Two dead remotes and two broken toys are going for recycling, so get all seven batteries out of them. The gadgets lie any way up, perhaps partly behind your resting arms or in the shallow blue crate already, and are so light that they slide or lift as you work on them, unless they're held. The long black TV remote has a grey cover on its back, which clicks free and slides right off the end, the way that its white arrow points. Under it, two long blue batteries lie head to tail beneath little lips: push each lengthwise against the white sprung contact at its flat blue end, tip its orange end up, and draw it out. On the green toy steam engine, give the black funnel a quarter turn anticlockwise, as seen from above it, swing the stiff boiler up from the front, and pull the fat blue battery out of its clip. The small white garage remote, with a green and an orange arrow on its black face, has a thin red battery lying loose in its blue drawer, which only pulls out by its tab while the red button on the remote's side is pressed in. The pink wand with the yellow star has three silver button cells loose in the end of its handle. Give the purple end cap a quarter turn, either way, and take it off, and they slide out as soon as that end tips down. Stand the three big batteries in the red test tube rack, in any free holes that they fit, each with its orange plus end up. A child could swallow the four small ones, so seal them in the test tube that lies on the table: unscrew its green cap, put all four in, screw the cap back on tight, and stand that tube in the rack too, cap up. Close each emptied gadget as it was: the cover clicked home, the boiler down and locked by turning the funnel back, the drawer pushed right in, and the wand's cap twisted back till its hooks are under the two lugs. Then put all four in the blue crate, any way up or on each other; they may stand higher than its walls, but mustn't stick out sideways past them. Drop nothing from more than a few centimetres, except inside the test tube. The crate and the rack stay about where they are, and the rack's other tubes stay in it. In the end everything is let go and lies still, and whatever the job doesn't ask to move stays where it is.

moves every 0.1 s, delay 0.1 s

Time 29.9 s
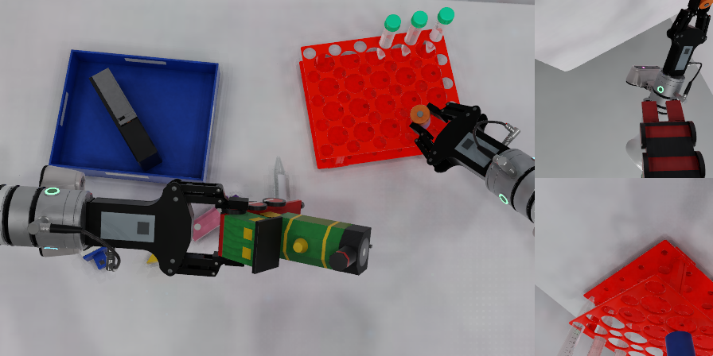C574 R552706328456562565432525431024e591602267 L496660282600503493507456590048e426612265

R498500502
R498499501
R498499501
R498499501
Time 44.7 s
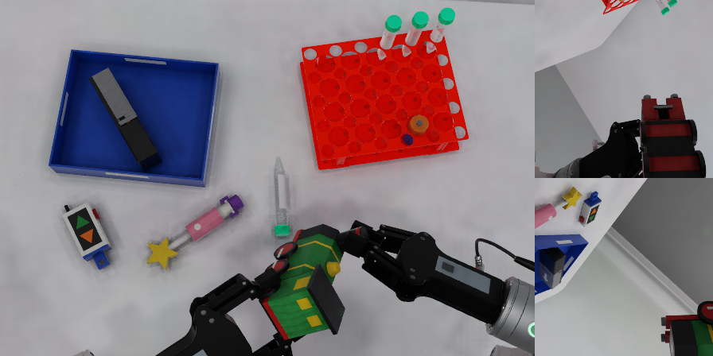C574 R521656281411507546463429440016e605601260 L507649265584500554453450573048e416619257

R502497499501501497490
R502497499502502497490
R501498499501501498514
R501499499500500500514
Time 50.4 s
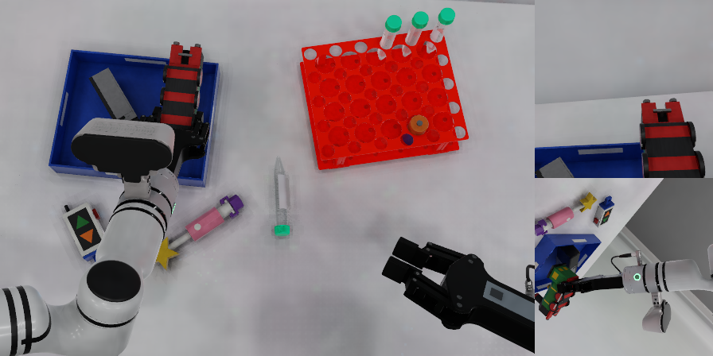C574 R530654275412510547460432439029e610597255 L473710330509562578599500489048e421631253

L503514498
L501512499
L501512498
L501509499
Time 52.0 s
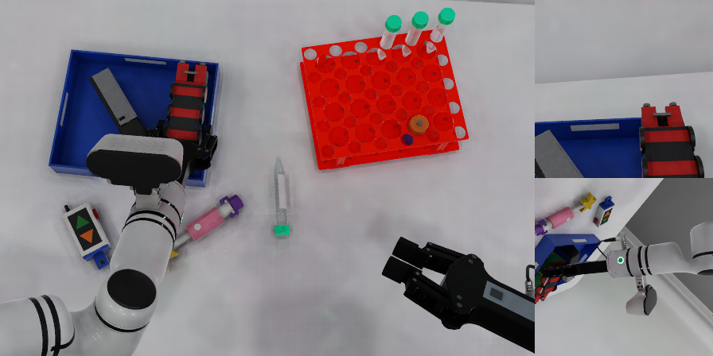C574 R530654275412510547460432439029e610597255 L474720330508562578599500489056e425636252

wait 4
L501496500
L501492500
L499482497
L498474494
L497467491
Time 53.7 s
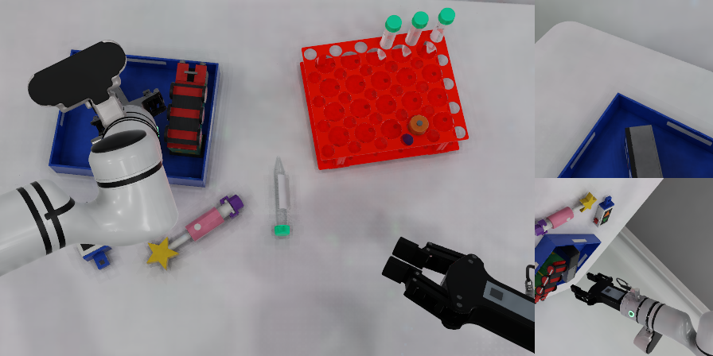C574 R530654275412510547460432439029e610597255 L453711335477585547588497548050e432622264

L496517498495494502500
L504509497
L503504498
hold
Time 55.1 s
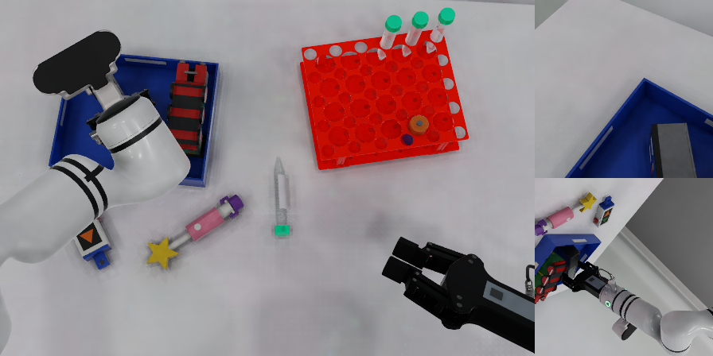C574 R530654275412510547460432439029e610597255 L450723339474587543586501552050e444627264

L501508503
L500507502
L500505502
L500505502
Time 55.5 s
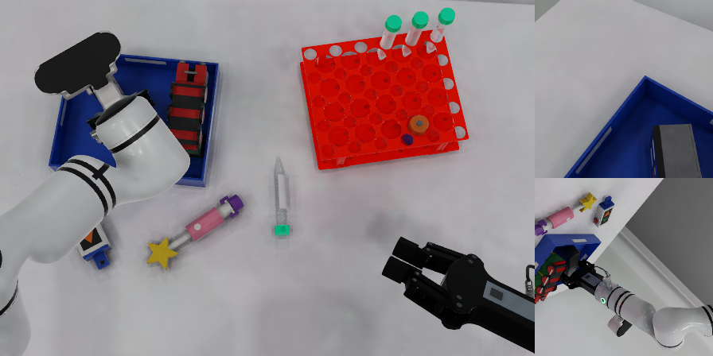C574 R530654275412510547460432439029e610597255 L449726340474587543586500552050e447629263

L501506503
L501505502
L502503500500500499460
L502501500500500500460
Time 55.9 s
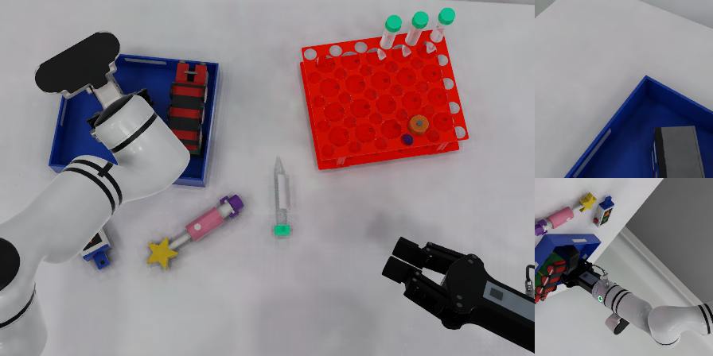C574 R530654275412510547460432439029e610597255 L449728341474587543586500551038e449629263

L501500500500500500462
L500500500500500500470
L500500499500500500470
L499500499500500500470
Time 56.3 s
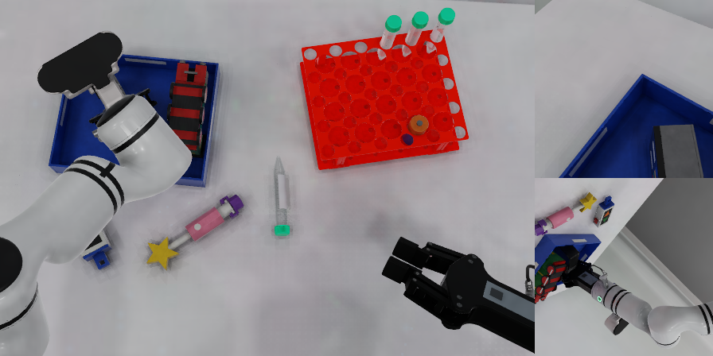C574 R530654275412510547460432439029e610597255 L449728341475587543586500551031e449630263

hold
hold
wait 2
L499497500
L499494500
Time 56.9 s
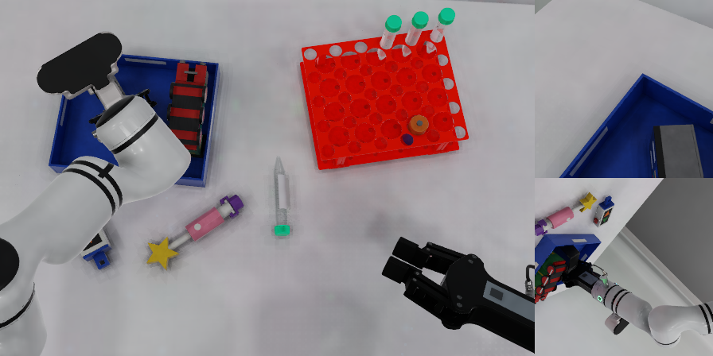C574 R530654275412510547460432439029e610597255 L449727340474587543586500551031e448629263

L500486502
L500480502
L499472502
L498467502
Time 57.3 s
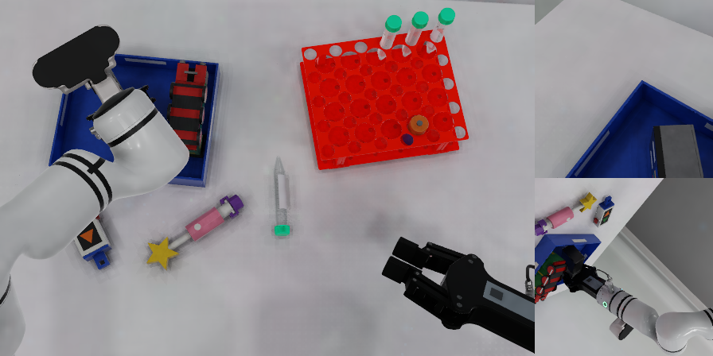C574 R530654275412510547460432439029e610597256 L450721340475587542586500551031e443625265

R497503506509500495534 L511461495498497492490
R493506511517500490534 L525456487494495483490
R491511512518500488523 L536461481493494481490
R491514511517500489506 L538468477493493482490
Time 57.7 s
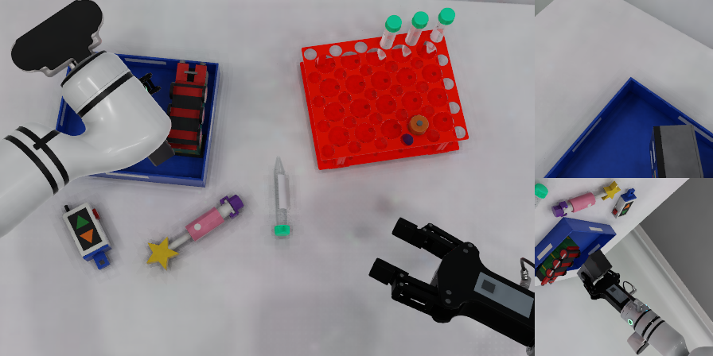C574 R528656279414511549452450428062e609599256 L458706334488593535581489557031e435618266

R491517511517500489500 L547478472492494482490
R492520511516500488500 L548483472492494483490
R492523511516500488500 L549488470490495483490
R492525512516500489500 L551489470490495483490
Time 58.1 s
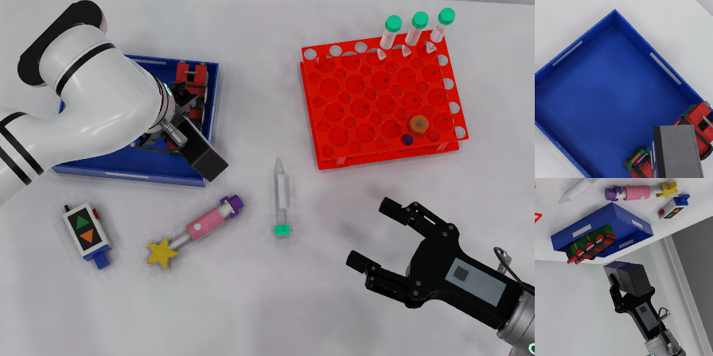C574 R525663284416512552446480418062e607605258 L477698322510597522571478566031e432615266

R491528511516500488500 L551492469489494483490
R491529511517500487500 L553494468488494483490
R490528510516499488500 L548495470488494485490
R490527509514499489500 L545496472488495486490
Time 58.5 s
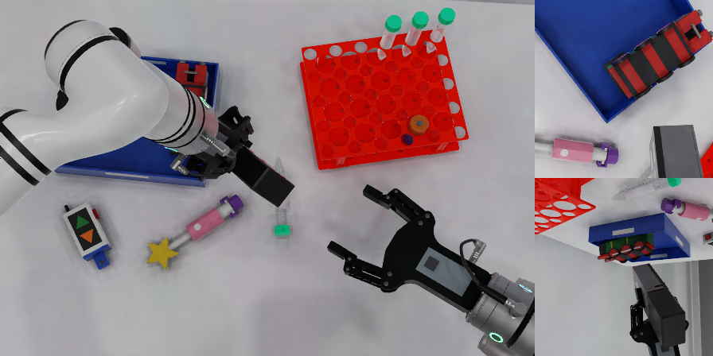C574 R521674289418514555446511417062e603613259 L497696310530595509559474577031e434618266

R492519506510500492500 L532498480491496489490
R495512503506500495500 L521499487494498493490
R497506501503500498500 L510499495498499496490
R499503501 L506499498
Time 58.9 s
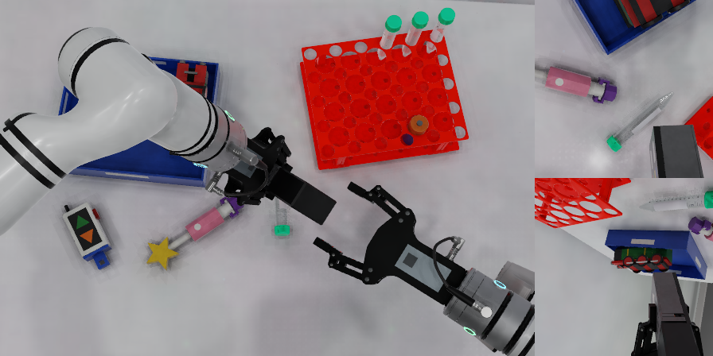C574 R519680291419515556448524418063e600618259 L505695304539592501554476581031e436620265

R500501500 L503499500
L503498501
L503498501
L503498501
L502499501
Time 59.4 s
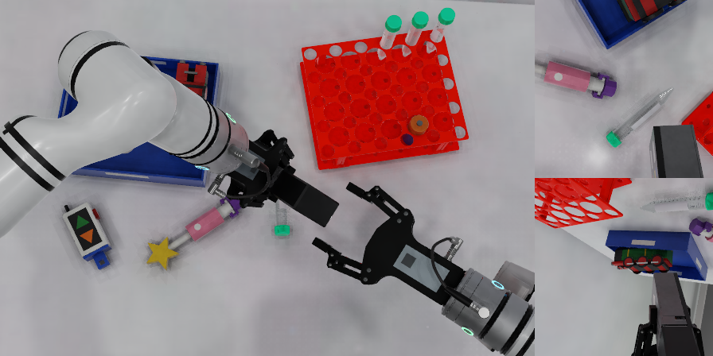C574 R519680291419515557448524418063e600619259 L506695304540592501553476581031e435621265

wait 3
R498500501
R496501503
R490502506
R486502508499500500500
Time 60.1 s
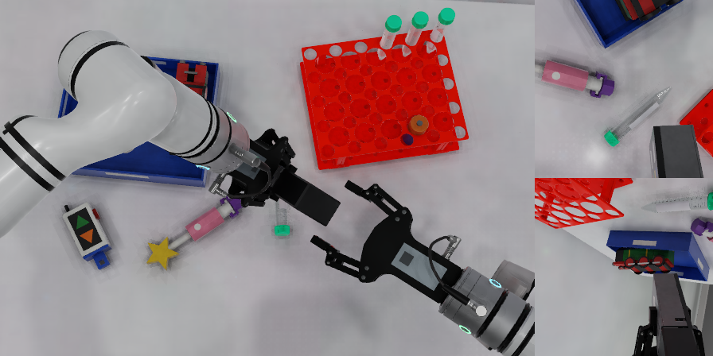C574 R518680292419515557447524419063e599619259 L506695304540591501553475581031e435621265

R488501506
R490501505
R492502505
R492501504
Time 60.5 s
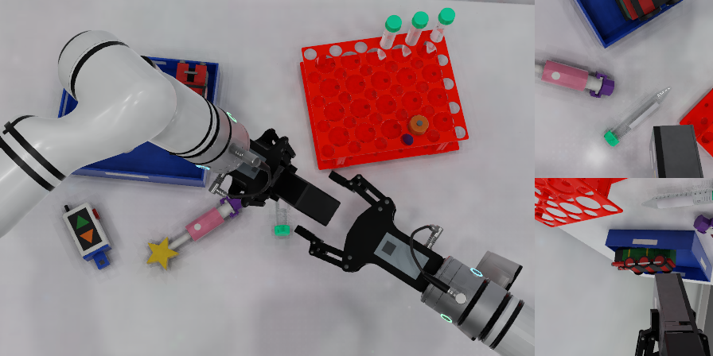C574 R514681295419515557447523419063e597620260 L506695304540591501553475581031e435621265

R493501503
R493501503
R493501504
R493501504
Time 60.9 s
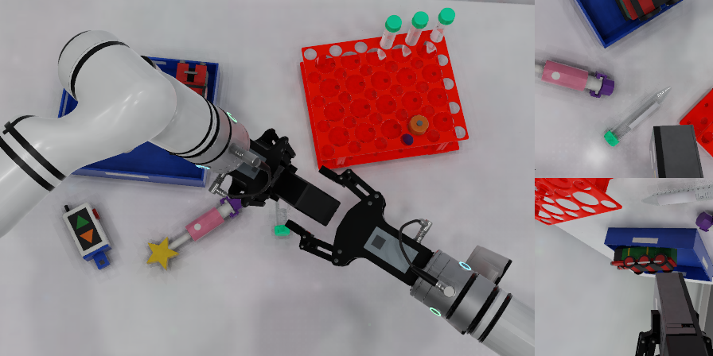C574 R511681296419515557447523419063e595620261 L506695304540591501553475581031e435621265

R496500502500500500460
R498500500500500500460
R499500499500500500460
R499500499500500500468
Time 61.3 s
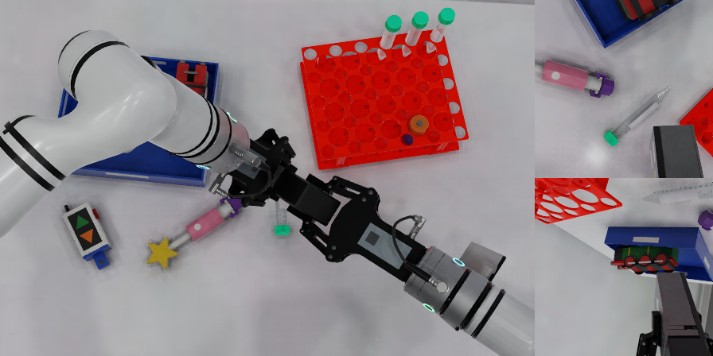C574 R510681297419515557447524419031e594620261 L506695304540591501553475581031e435621265

R499500500500500500469
R499500500500500500469
R499500499500500500469
hold
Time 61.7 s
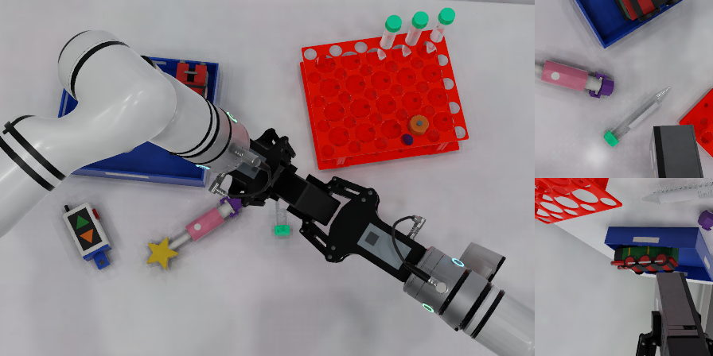C574 R510682297420515557447524419031e594620261 L506695304540591501553475581031e435621265

hold
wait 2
L500499500500500500515
L500499500500500500515
L500500500500500500513
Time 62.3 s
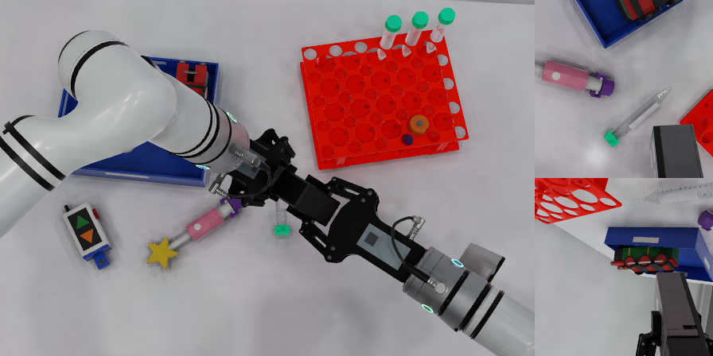C574 R510682296420516557447524419031e594621261 L507695304541591501553475581041e435621265

hold
hold
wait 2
L497496500
L495491500
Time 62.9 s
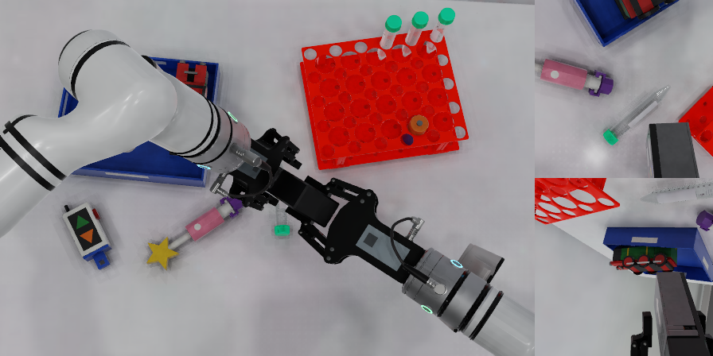C574 R510682297420516557447524419031e594621261 L506695304540591502553475581044e435620265

L491479499
L488470499
R500509492510487490490 L483470496498502512519
R499519483520475480490 L480475492496504523519
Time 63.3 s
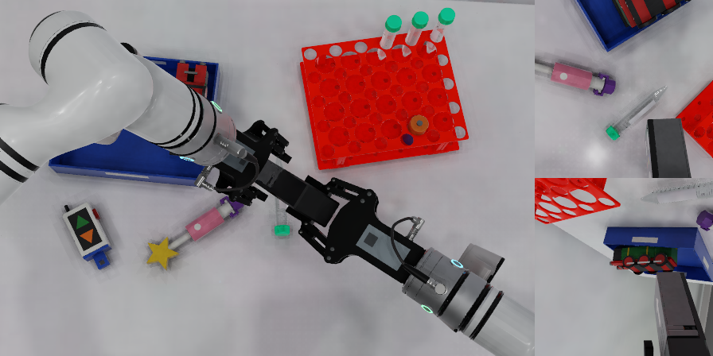C574 R510683295416516552454530417031e593619262 L500686303534594499554481582051e436614267

R498520481526470478490 L485477488497507523512
R494514480528469481490 L485482484497507520500
R490507481532469485490 L485487483498506515500
R488501481534470488490 L487488484500506511500
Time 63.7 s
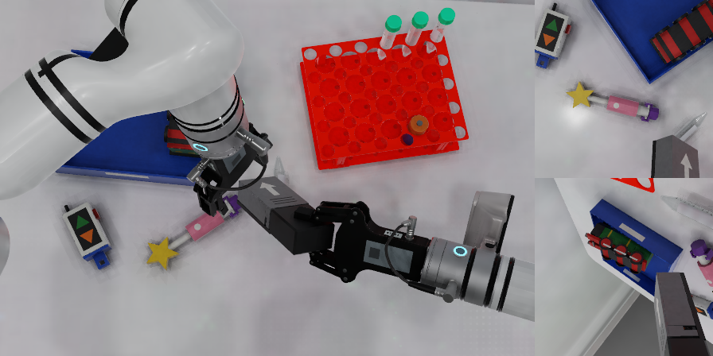C574 R508689287406527522503570429031e588614266 L493679298506600494564501577062e446603271

R485493484533474494490 L491494488502506506500
R484487487530478498490 L495498493503505503500
R487488491522486500490 L497502497502503501500
R491490495514493500490 L499503500
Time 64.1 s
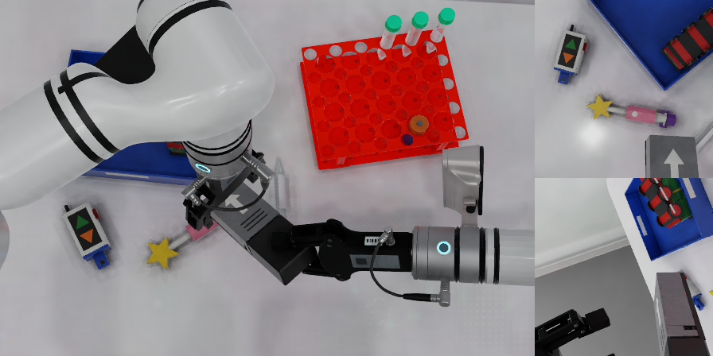C574 R503685281404527504524592469031e583612268 L491677294500600497569502572062e446601271

R495495498506497500490 L500502500
R498498501
hold
hold
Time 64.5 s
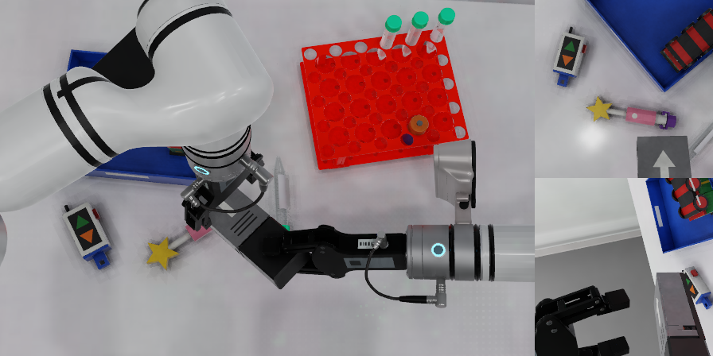C574 R502684281404527503525593475031e582611269 L491678294500600497569502572062e446602271

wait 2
L500504500500501499500
L499507500
L499515499501500499500
L499522498
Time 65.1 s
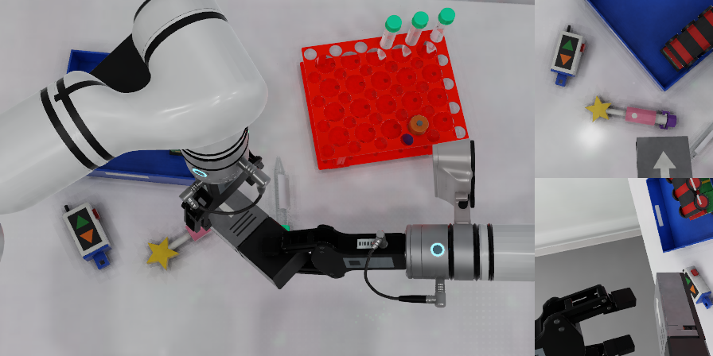C574 R502684281404527503525593474031e582611269 L491681294501600498569501572062e445604271

L499525497
L500525498500501499500
L501518498
L500512499
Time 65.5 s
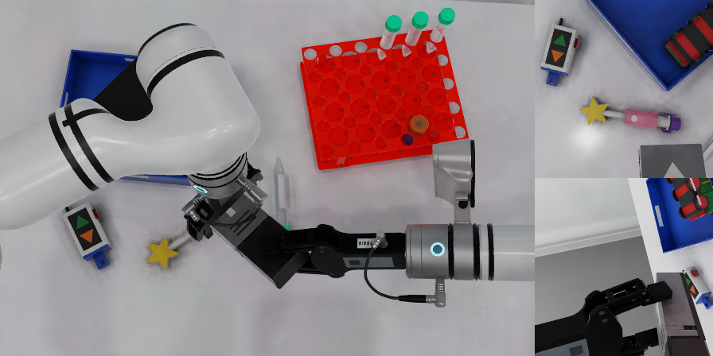C574 R502684281404527503525593474031e582611269 L490690294502600498570500572062e443609270

L500505500500500500460
L500502500500500500460
L500500500500500500460
L500500500500500500460
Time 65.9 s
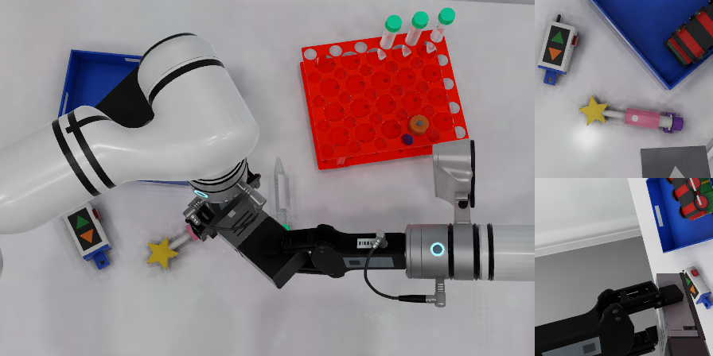C574 R502684281404527503525593474031e582611269 L490691294502600498570500571051e443610270

L500500500500500500460
hold
L497501502
L495502505
L489505510
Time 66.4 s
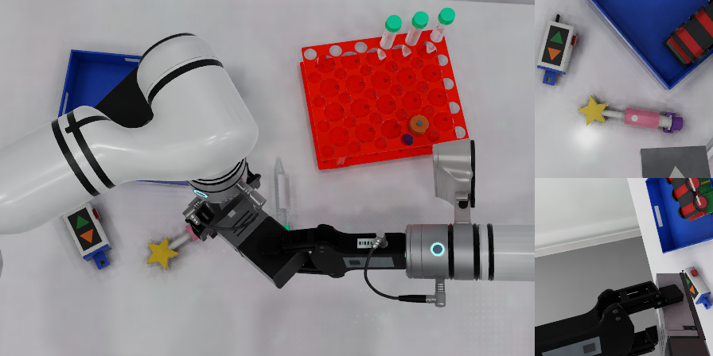C574 R502684281404527503525593474031e582611269 L490692294502600498570500571051e442610270

L484508515
L480510518
L480510519
L480510518
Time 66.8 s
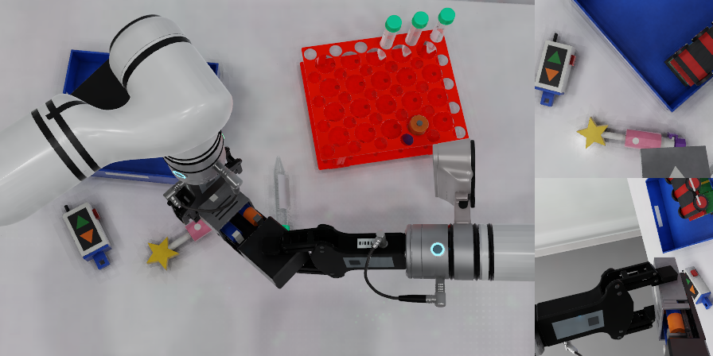C574 R502684281404527503525593474031e582611269 L483695301502600498571500571051e441611269

L483508515
L486506512
L489505510
L491504508
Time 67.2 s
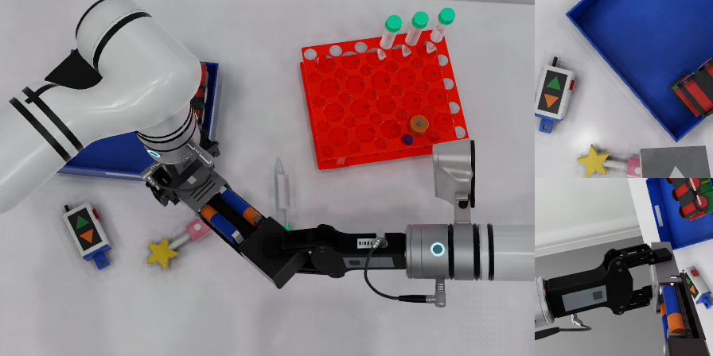C574 R502684281404527503525593474031e582611269 L477698306502600498570500571051e440612269

L493504507
L495503506
L495503505
L497502503
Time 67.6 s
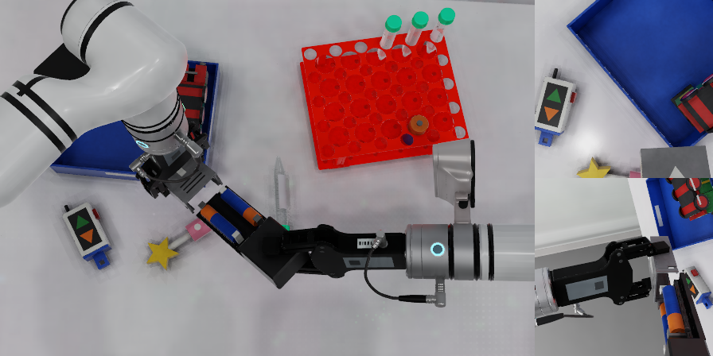C574 R502684281404527503525593474031e582611269 L475699308502600498570500571051e440612269

L497501504
L496502505
L497501504
hold
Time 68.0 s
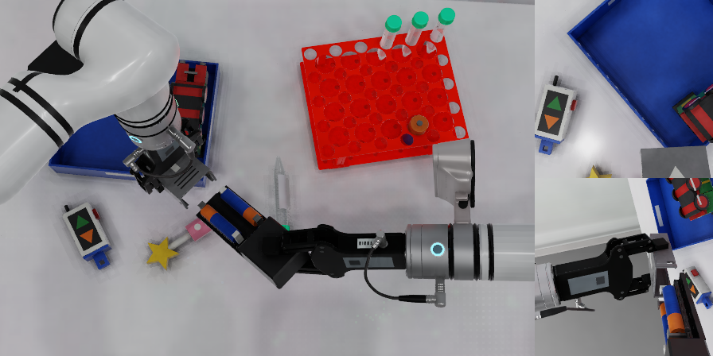C574 R502684281404527503525593474031e582611269 L473700310502600498570500572051e440612269

hold
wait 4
L494499497500504504490
L487498494499508507490
L474499483496521513490
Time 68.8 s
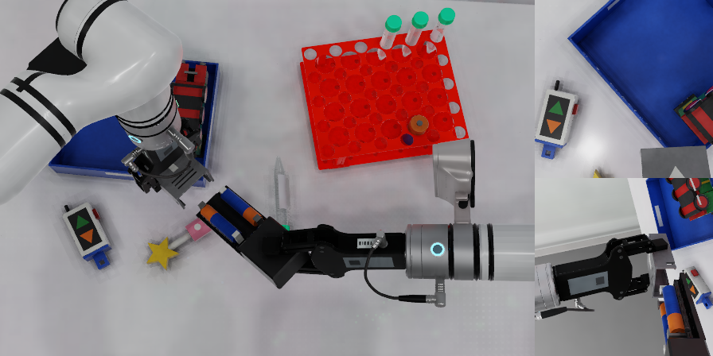C574 R502684281404527503525593474031e582611269 L471700309497600497574504567051e440612269

L464500474494532518490
L474506462495541513490
L487512455495547505490
L502520450498547497490
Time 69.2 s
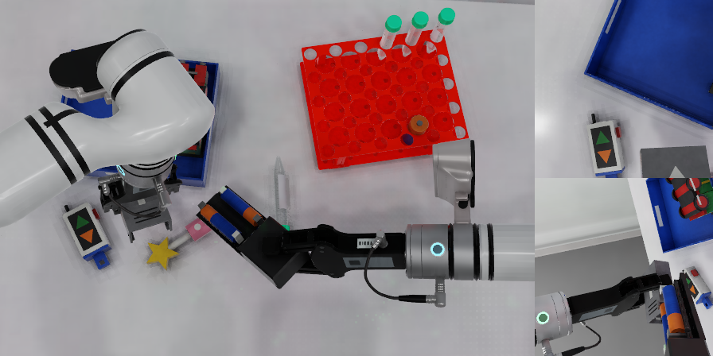C574 R502684281404527503525593474031e582611269 L462702294479598499597521515051e435613267

L515524452502545491490
L527527454506543487490
L532528459508539485490
L529522470508528487490
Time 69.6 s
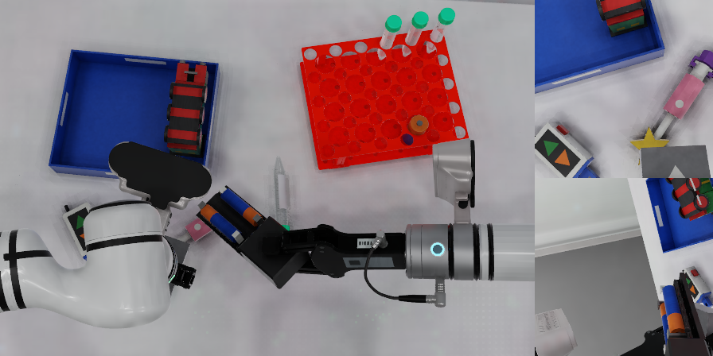C574 R502684281404527503525593474031e582611269 L472713276499599514589507454051e422619260

L521516481507518490490
L519514486507515491490
L519514485507514491490
L515517488505512493490
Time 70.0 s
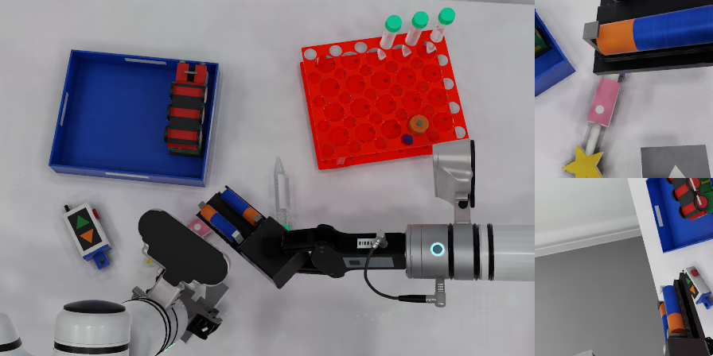C574 R502684281404527503525593474031e582611269 L481719270517596523576502435051e415626253

L512520490504509494490
L506522495502504497490
L502522496
L501515500
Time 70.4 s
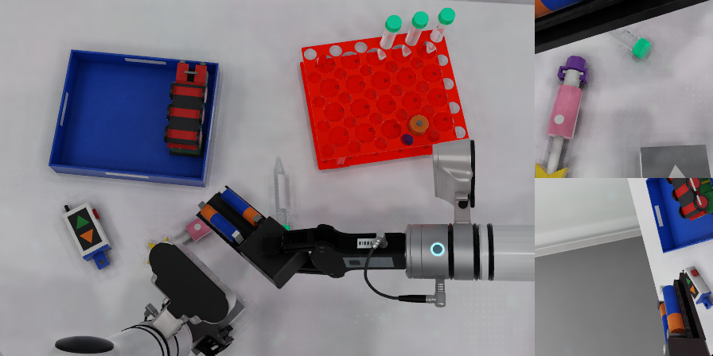C574 R502684281404527503525593474031e582611269 L484727268524594524570501429051e413631247

L501510499
L501505499500500500514
L500502498500500500514
L500501499500500500512
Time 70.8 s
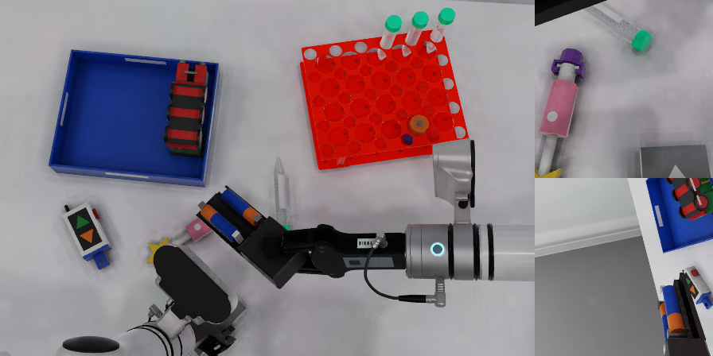C574 R502684281404527503525593474031e582611269 L484730268524594524570501429060e414633247

hold
hold
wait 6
L498495499
L497490498
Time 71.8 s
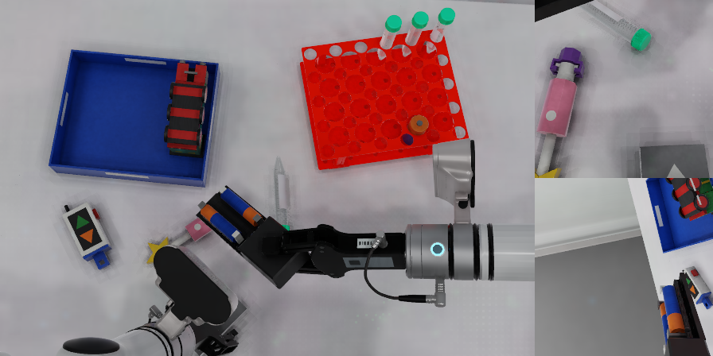C574 R502684281404527503525593474031e582611269 L484729267524594524570501428063e413632247

L494478495
L491469493
R503507503508494496490 L490465504510517495460
R506514507517488491490 L489465516519534490460
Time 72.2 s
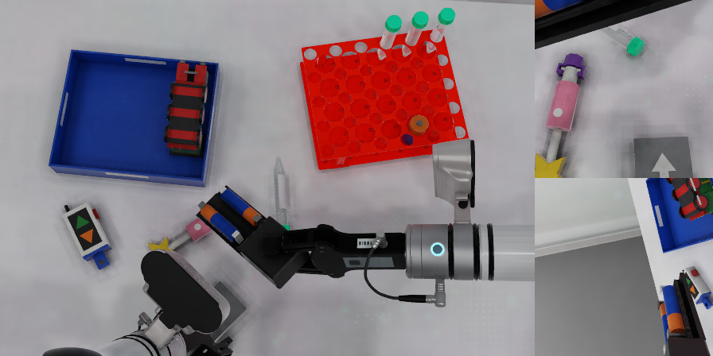C574 R502685281404528502527594479031e581610269 L484718265530592526562502421051e407624245

R509515508521484489490 L489465528523537489471
R511513507521482490490 L493464538525537490490
R516510507522481491490 L502462542527537491500e491462497
R519507505523481492490 L508460544529536491500
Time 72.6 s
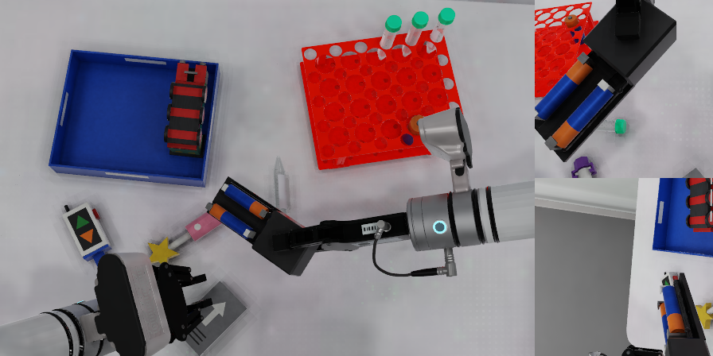C574 R507691284410543490541589517031e578608270 L483704278560574530514527405022e397608240

R522503504522481493490 L516464535528532491500
R524501505520481494490 L519470526526528490500
R519499504515486496490 L518483510518519492500
R514499502509491497490 L514494503512510495500e502523494
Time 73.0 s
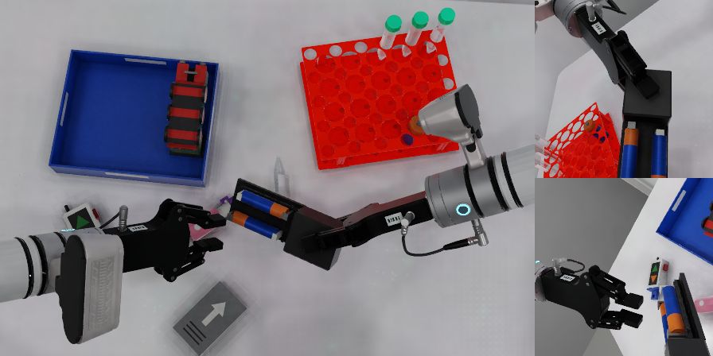C574 R515692286418554483540576551031e577605271 L490692290580555526484560422022e397608240

R507499501504496499490 L509498499505505497500
R503500501 L503500499
hold
hold
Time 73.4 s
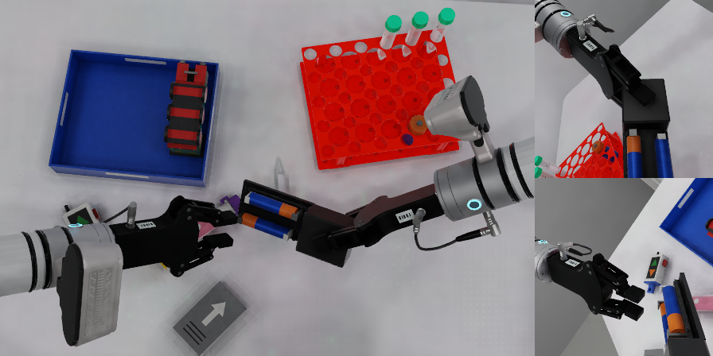C574 R517691286419556482538574555031e577604271 L492691289582552525482564425022e397613239

hold
L502500501
L504502502
L509505505501499500500
L512508506
L515509506
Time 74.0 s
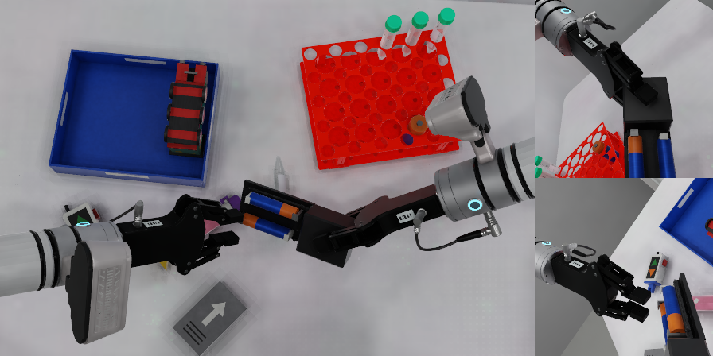C574 R517691286419556482538574555031e577604271 L495693291582551526483564425022e399615240

L515509506
L512506504
L508504502
L503502501501500501477
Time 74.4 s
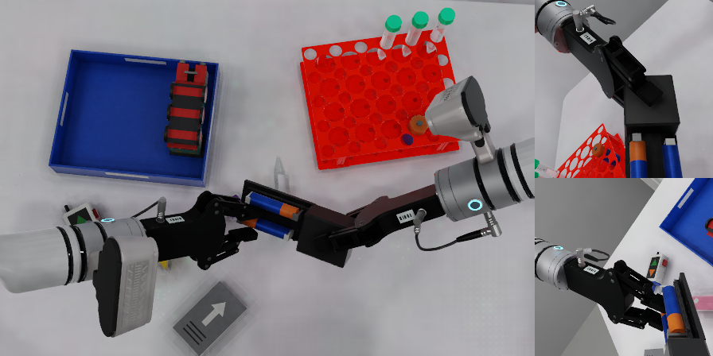C574 R517691286419556482539574555031e577604271 L499696292582551526483564425022e401618243

L501501501501500501478
L500500501501500500487
L500500501500500500487
L500500501500500500487
